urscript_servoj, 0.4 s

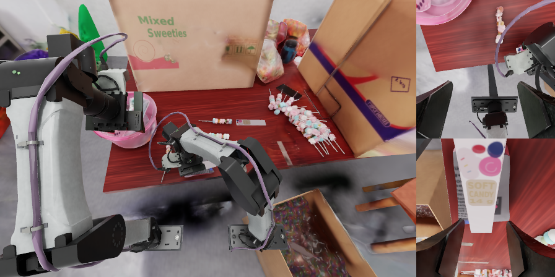R joints 45 113 82 -58 2 -62, 273 28 50, 3 -2 -100, 96 29 2, 55. L joints 10 85 110 -87 5 10, 274 230 314, 47 -1 -88, -2 -100 0, 87. Camera 0 0 700, 52 -2 -85, -1 -100 1
servoj([0.7823, 1.9705, 1.4239, -1.0208, 0.0322, -1.0889]) # right
rq_move(93) # right
servoj([0.1791, 1.4834, 1.9218, -1.5225, 0.0933, 0.1716]) # left
rq_move(0) # left

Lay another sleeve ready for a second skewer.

servoj([0.7949, 1.9727, 1.4219, -1.0280, 0.0023, -1.0644]) # right
rq_move(94) # right
